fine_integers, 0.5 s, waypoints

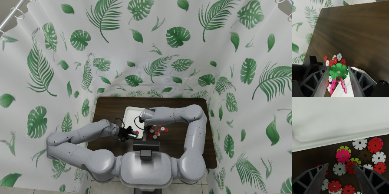R 363 0 54, 7 2 -100, 96 -29 6, 41. L 275 90 117, 0 -82 -57, -39 53 -75, 31. Camera -122 -12 1320, 52 3 -85, 3 -100 -1
36317,48,5371,24999,18616,1118,4067,27480,9024,11692,5325,-25816,13446,3052

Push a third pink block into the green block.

36960,-265,1226,24341,18827,843,4048,27513,9137,11623,5358,-25836,13417,2420
